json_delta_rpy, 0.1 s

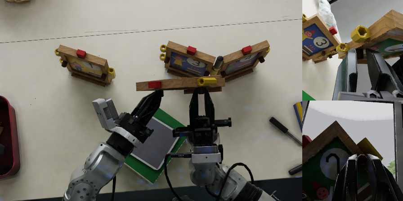R 291 -87 259, 71 5 71, -3 -100 9, 11. L 310 -7 201, 78 -62 3, -30 -33 90, 14. Camera 85 14 946, 28 -2 -96, -6 -100 0

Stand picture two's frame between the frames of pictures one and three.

{"right": {"position": {"x": 0.0, "y": -1.1, "z": 0.4}, "rotation": {"roll": 0.2, "pitch": -0.2, "yaw": -0.2}, "grip": 0.00}, "left": {"grip": 0.00}}
